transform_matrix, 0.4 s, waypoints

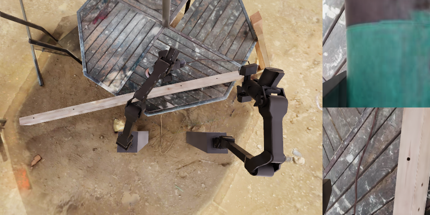R 350 -332 267, 70 -4 -72, -70 -24 -67, 82. L 507 54 118, 55 -2 -84, -83 -18 -53, 57. Camera 81 73 866, 19 1 -98, 1 -100 -1
right matrix: 0.145 -0.702 0.697 0.350 -0.969 -0.242 -0.042 -0.332 0.198 -0.670 -0.716 0.267; gripper: 0.082
left matrix: 0.141 -0.826 0.546 0.507 -0.984 -0.179 -0.018 0.054 0.113 -0.535 -0.837 0.118; gripper: 0.057

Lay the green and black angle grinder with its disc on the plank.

right matrix: 0.145 -0.703 0.696 0.350 -0.970 -0.241 -0.041 -0.332 0.197 -0.669 -0.716 0.267; gripper: 0.084
left matrix: 0.148 -0.809 0.568 0.505 -0.980 -0.196 -0.023 0.056 0.129 -0.554 -0.823 0.134; gripper: 0.017
